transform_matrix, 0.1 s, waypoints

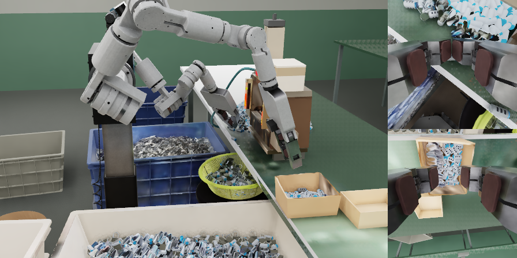R 597 -516 176, 35 8 -93, -1 100 8, 51. L 585 265 28, 48 39 -79, 62 -79 -1, 17. Camera 84 -1769 769, 13 93 -34, 99 -14 0
right matrix: -0.936 -0.008 0.352 0.597 0.022 0.996 0.082 -0.516 -0.352 0.084 -0.932 0.176; gripper: 0.051
left matrix: 0.625 0.619 0.476 0.585 0.482 -0.785 0.389 0.265 0.614 -0.014 -0.789 0.028; gripper: 0.017

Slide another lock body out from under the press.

right matrix: -0.937 -0.006 0.350 0.597 0.025 0.996 0.083 -0.516 -0.349 0.087 -0.933 0.176
left matrix: 0.626 0.622 0.470 0.584 0.482 -0.783 0.394 0.261 0.613 -0.020 -0.790 0.025
